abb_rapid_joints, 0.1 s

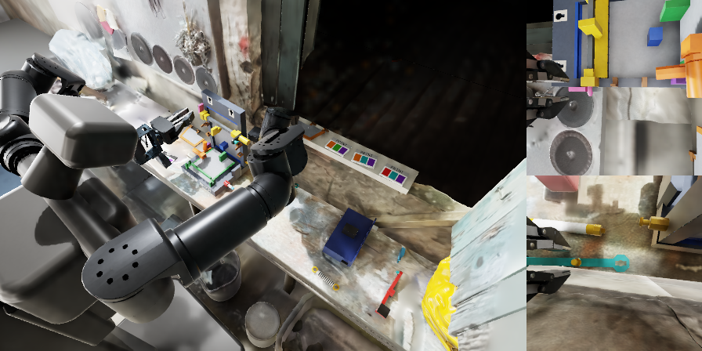R joints -91 -10 117 -62 -33 38 59, 559 -79 24, 0 0 -100, 99 13 0, 27. L joints 85 110 36 -134 -134 36 -79, 429 230 220, 100 -1 7, 1 100 0, 20. Camera 12 -461 824, 48 41 -77, 65 -76 0
T_ROB_R: MoveAbsJ [-90.6,-9.8,116.9,-62.3,-33.2,37.5,58.5], vmax, fine, tool0;
T_ROB_R: g_MoveTo 26.7;
T_ROB_L: MoveAbsJ [84.6,110.2,35.8,-134.2,-133.8,35.7,-78.8], vmax, fine, tool0;
T_ROB_L: g_MoveTo 20.0;

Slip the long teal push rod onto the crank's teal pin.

T_ROB_R: MoveAbsJ [-88.6,-10.6,113.5,-62.2,-29.5,38.1,59.7], vmax, fine, tool0;
T_ROB_R: g_MoveTo 26.1;
T_ROB_L: g_MoveTo 20.6;
